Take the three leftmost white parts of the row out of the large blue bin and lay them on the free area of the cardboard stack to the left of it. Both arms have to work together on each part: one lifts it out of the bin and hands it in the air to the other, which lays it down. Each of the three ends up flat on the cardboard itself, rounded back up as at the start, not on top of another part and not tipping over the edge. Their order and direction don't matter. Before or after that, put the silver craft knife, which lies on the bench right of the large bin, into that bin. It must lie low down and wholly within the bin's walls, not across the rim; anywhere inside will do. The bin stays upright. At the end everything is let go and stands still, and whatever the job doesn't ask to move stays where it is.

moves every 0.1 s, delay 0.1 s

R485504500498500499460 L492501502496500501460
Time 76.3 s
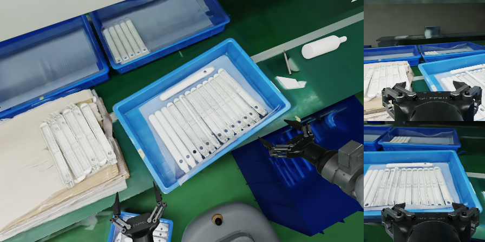C572 R565653291460562567585498552102e673612201 L460648248473526593596501527101e498622090

R470507499496500498460 L485502505492499503460
R462506499496499499460e473522540 L481496507492499505464
R462506500496499498467e476511550 L482497507492499504483e474507513
R464507501497499497479 L480498507492499504493e471507514
R463506501497499498489 L482498507492500504500
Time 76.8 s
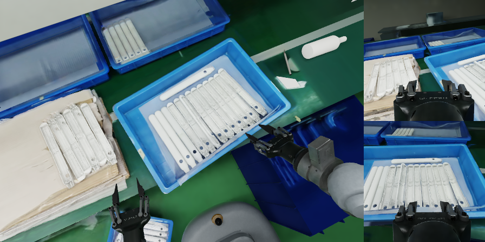C572 R549658291464569562585498552044e661621215 L451650250470539587595511528056e489625096

R463508499496499498500e467509541 L482499507492500504500
R463507500496499497500e464507539 L480498506492499504500
R463507501496499497500 L480499506492499504500
R463507501497499498500 L488499504496499503500e446482504
R463508500496500498500 L496500502e468485500
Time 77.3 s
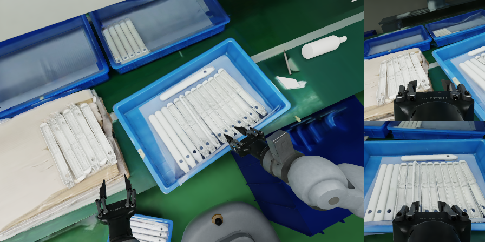C572 R531662291466575557585498553041e643626232 L442649253466547581594521527055e474625102

R464509499496500498500e461502526 L502502500
R464507501496499498500e462498527
R465508501496499497500 Le483490499
R464507501496500497500 Le477486499
R464509499496500497500e460493522
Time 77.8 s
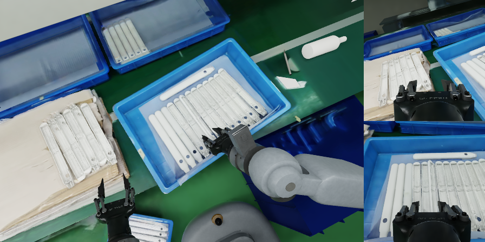C572 R513666291469581550585499553041e624627243 L443649253466547581594521527055e465620102

R464509500496500497500e463487526
R466508503497500497500 Le478486501
R465508502496500497500 Le472481501
R466509500496500497500e462485518
R468508501496500497500e467480521
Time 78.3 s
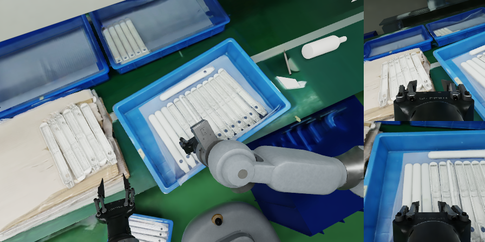C572 R495671290473586543585500553041e605624251 L443650253466548581594521526055e458615102

R480504503 Le476482503
R483503502499500499500 Le470478504
R483505500498500499500e483483513
R483504499e484478518
R488501504500500498500 Le478482505
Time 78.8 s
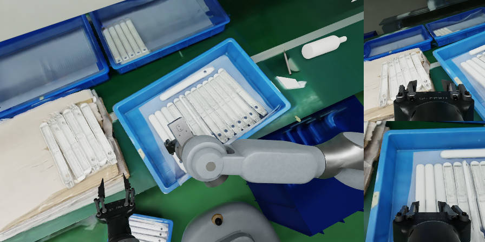C572 R486673291475588540585500553041e595616258 L443650253466548581594521526055e452611103

R490502501 Le473478506
R491502500499500499500e491484511
R492503500e492479515
R493500504500499499500 Le481483506
R493501502 Le478480507
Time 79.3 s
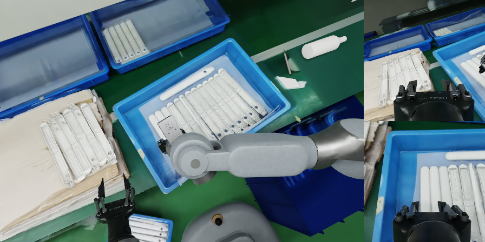C572 R481675291477590538584499554041e589609263 L443650253467548581594520527055e447607104

R493501500
R495501499e495485509
R498500499e497485510
R500498504
R501500502
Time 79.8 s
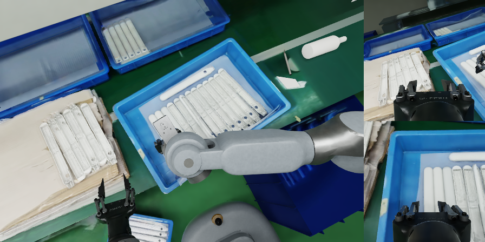C572 R479675291477590537584499554041e587605265 L443650253466548581594521527055e444603105

hold
hold
hold
hold
R498515501
R496528501
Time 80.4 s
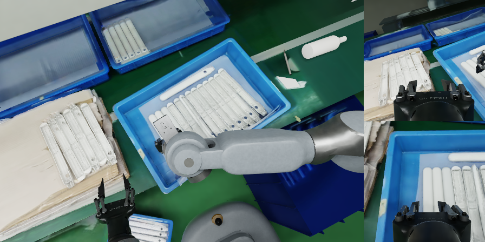C572 R479676292476589538584500554041e587605265 L443650253466548581594521527055e443603106

R500524500e495495502
R501515498e497489506
R500507503
R501508502
R500507499
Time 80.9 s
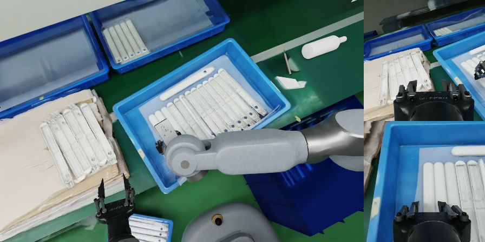C572 R479684292477590537584499554041e585603266 L443650253466548581594521527055e443603106

R498504497e496494503
R496503496e494492503
R495503495
R494504494
R493503493
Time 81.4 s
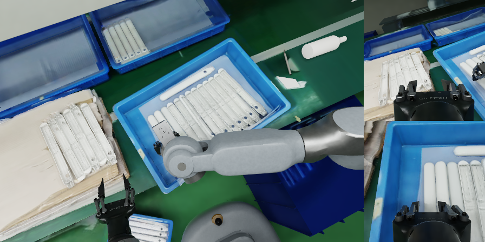C572 R476685291476590538584499554041e583601266 L443650253466548581594521527055e443603106

R492502492
R495502494
R498494501499496500500e501489507
R500487507499492500500e506481513
R501487510501494500500
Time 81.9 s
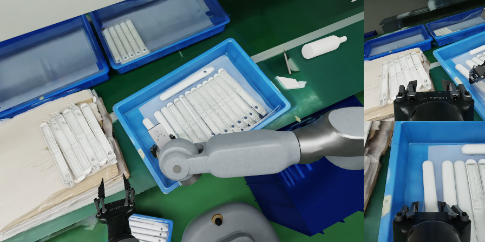C572 R474683290474590535581500559041e582600267 L443650253466548581594521527055e443603106

R501495503
R500501497
R499501497
R500501498
R500500498
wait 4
R499504498
R498508497500498500500
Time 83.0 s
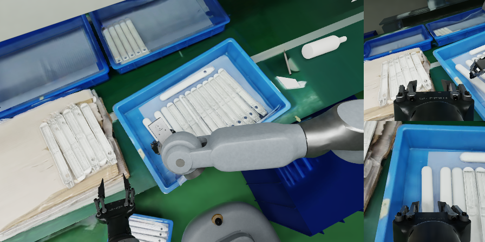C572 R474682291474590535580500560041e583597268 L443650253466548581594521527055e442602106

R499513498 Le491491504
R501515502 Le488489505
R501512502e496498500
R501508502e496496501
R500502503501501500491
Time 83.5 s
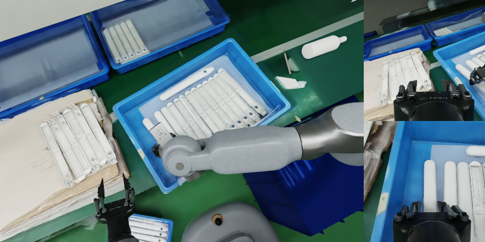C572 R474688289473590534578500562041e582598268 L443650253466548581594521527055e440600107

R500500503500501500491 Le493493504
R500499502500500500494 Le493493504
R500499503
R500499503
R500499503
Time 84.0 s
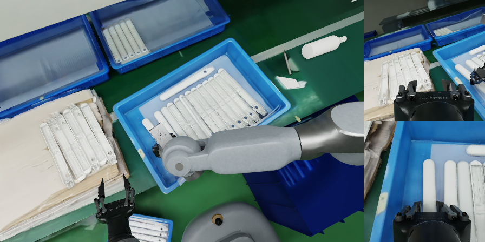C572 R474689289473590534579500562033e582598268 L443650253466548581594521527055e439599107

R500499502
R500499501500500500466
R500500501500500500466
R500500501500500500474
R500500501500500500474
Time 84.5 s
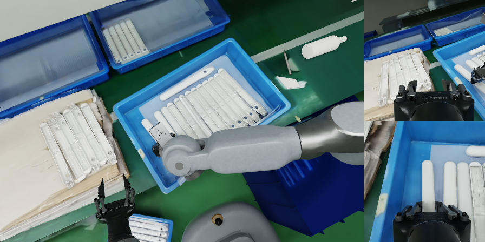C572 R474688290473590534579500562027e581597268 L443650253466548581594521527055e439599107

R500500500500500500474
R495487506
R490475513
R485467518
R489477512 Le493493504
R496479507501506504490 Le492491505
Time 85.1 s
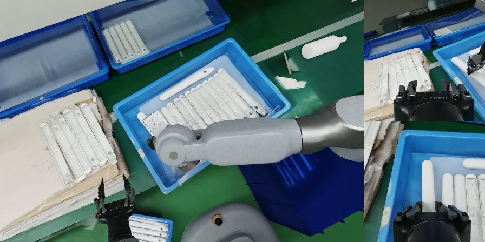C572 R470678295473590534579500562027e580593269 L443650253466548581594521527055e438598108

R501476505500512507490
R500472502500514508490e509498504
R500473502500513508490e508498503
R499476501500510507490 L514502507
R501479503500510506490 L527503514e506527518
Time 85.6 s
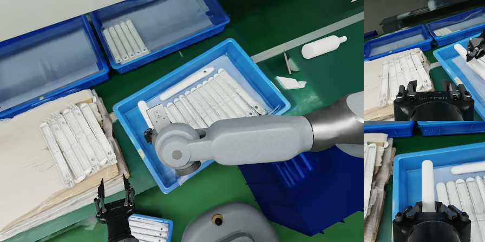C572 R471666298471586542590510543027e582592271 L444650254466548581594522527055e438599110

R500480502500509506490 L535502517e508531523
R500488500500505504490 L521500511
R500489500500505504490 L522501510
R501485502500508505490e502493503 L526502513
R501482502500509506490e501491504 L534503517e508525528
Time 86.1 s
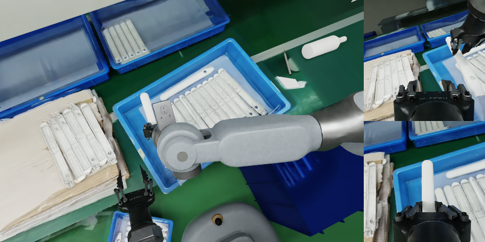C572 R471659299469583546594518530027e584592271 L459651260466548581594521527055e443612119

R501487502500505503490 L520502510e496507522
R500496499 L519504511
L524507515
L528507517
Re499489504 L518505511e498506523
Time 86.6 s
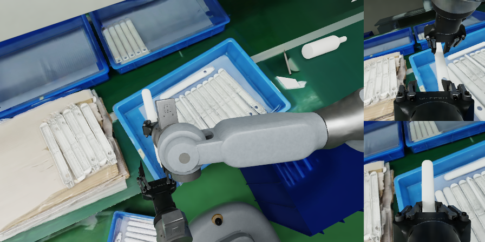C572 R472656300469582548594520526026e584589272 L472653267467548581594521527055e447622130

Re499487505 L507507511e489497522
R500498502 L500508514
L499510512
L501509510e493497515
L501506508e489493516
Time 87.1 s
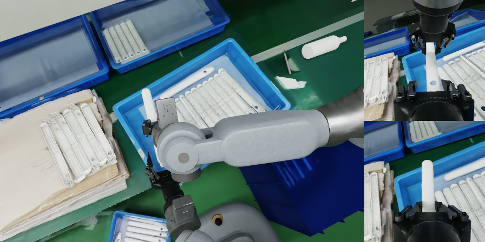C572 R472655300469582548595520526026e584587273 L475657273467548581594520526055e448624138

Re499489503 L498504507
Re498488504 L498505506
R500499502 L499506506
L500505506e491493512
L500504505e489491513
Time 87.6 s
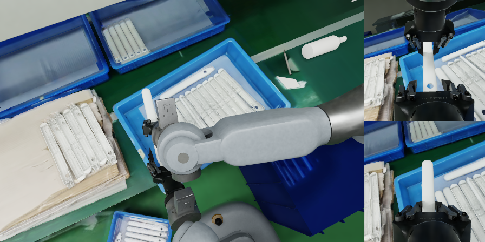C572 R472655300469582548595520526026e584584274 L476659277467548581594520526055e446623143

L497502502
L498502499
L498501499
L498501499
L498501499
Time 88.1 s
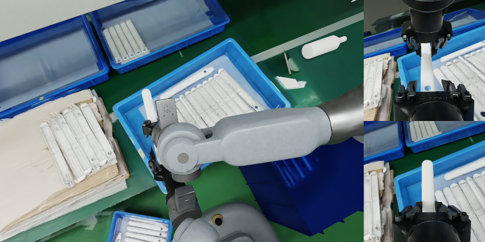C572 R472656300469582548594520526026e584584274 L475659277467548581594521526055e444622146

L498501499
L498500499
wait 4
L498500500
L497499499
L498499499500500500460
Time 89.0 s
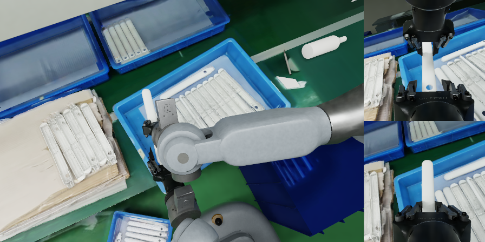C572 R472656300469582548594520526026e584584274 L474659277466548581594521527055e443621146

L500499500500500499460e495495502
L500499501500500499460e496496503
L499498501500500500473
L500499500500500500473
L500499500500500500473
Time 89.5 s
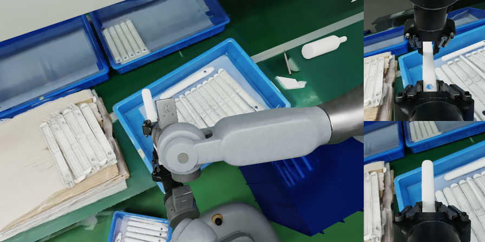C572 R471656300469582548594520526026e584584274 L474659277467549581594520527026e442620146

hold
hold
R500500500500500500519
R500500500500500500519
R500500500500500500516
R500500500500500500506
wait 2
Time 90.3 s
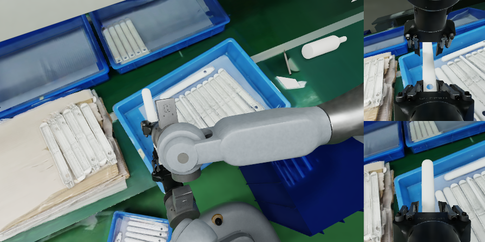C572 R471656300469582548594520526044e584583274 L474659277467548581594520527026e442620146

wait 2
R504485499
R507471498
R504474499
R501488499 L485500496e487485497
Re499487503 L471501493500499499490e479476489
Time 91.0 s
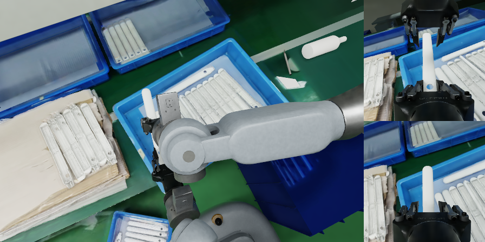C572 R473648299469582548594521525044e585580276 L472659276467549581594520527026e440618145

Re499486503 L464499492500498499490
R500498502 L479499495
L478499494500499498490
L474501492499499497490
L463499491499498499490
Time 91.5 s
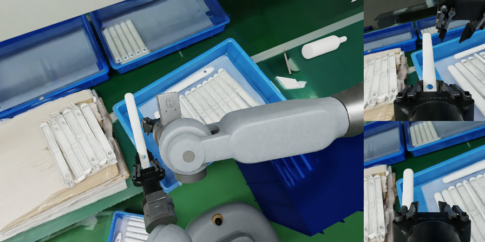C572 R473648299469582548595520525044e586577276 L457659273466550579594518529026e433608139

Re499490502 L478500495
R504510498500496498500e504492503 L477501494500499499490
R509519498500492497500 L473502492500499497490
R513527497498491496500 L462501490499497498490
R510520498498495497500 L477500494
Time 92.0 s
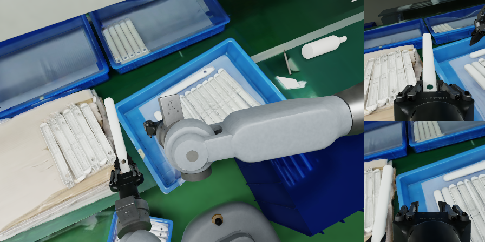C572 R476654298468584544592518534044e588576277 L442659269465552578594515532026e428597133

R508518498499495497500 L477500494
R509522496498492496500 L472502492500499498490
R514528497498491495500 L461501490499497498490e496481486
R510519500499495497500e509510499 L476500494
R509519499499495497500e508512499 L476501494500499499490
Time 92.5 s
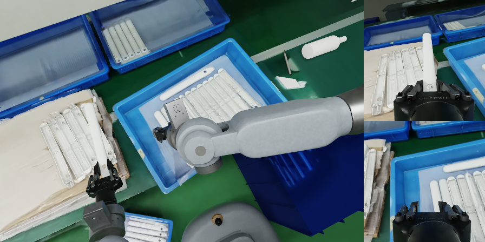C572 R480664296468587538588513545044e592579277 L428659266464554576593513534026e425588128

R509524496498492497500 L472502492500499498490
R512528497497492496500 L461501489499498499490
R510520500498495497500 L476500494
R506519501 L476501494499498499490
R505526500500498499500 L472501492500498497490
